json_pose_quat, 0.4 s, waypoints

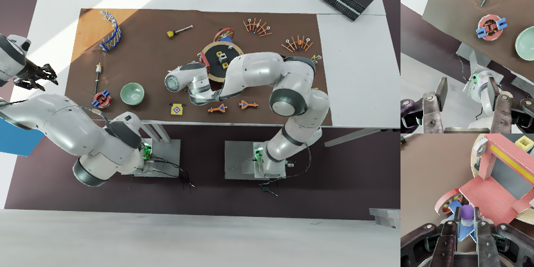R 412 76 124, 66 -17 -74, -26 -96 -1, 20. L 168 650 367, 1 0 -100, 51 -86 1, 55. Camera -219 11 1142, 25 1 -97, 3 -100 0
{"right": {"position": [0.412, 0.076, 0.124], "rotation": [0.043, 0.923, -0.126, 0.361], "gripper": 0.020}, "left": {"position": [0.168, 0.650, 0.367], "rotation": [0.003, 0.965, 0.263, 0.003], "gripper": 0.055}}

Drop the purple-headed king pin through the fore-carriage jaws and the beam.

{"right": {"position": [0.413, 0.077, 0.116], "rotation": [0.042, 0.923, -0.125, 0.361], "gripper": 0.000}}
